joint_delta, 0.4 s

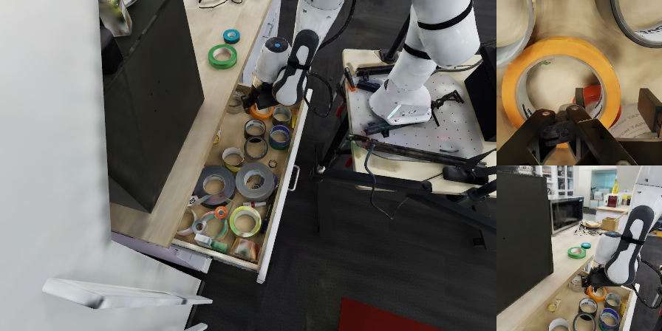R joints 7 36 -4 -137 17 186 48, 516 -9 -104, 21 -4 -98, 86 49 16, 48. Camera 479 715 798, 4 -45 -89, -100 -8 0

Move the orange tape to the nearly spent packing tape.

R496521504511501512499501
